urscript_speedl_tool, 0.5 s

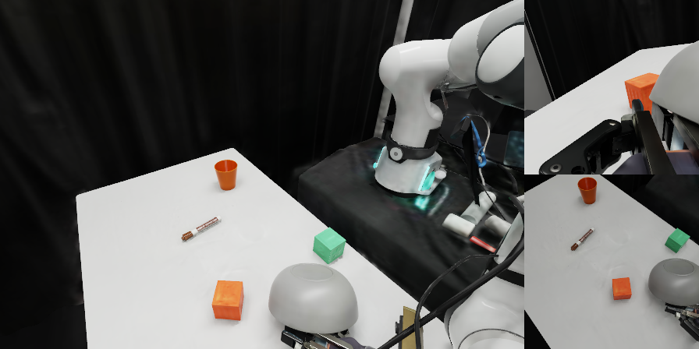R 40 483 221, -88 2 47, 46 20 86, 12. Camera 554, -1 56 83, 100 2 0

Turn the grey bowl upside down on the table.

speedl(in_tool([-0.009, -0.014, 0.009, -0.13, -0.05, 0.32]), a=5)
rq_move(220)
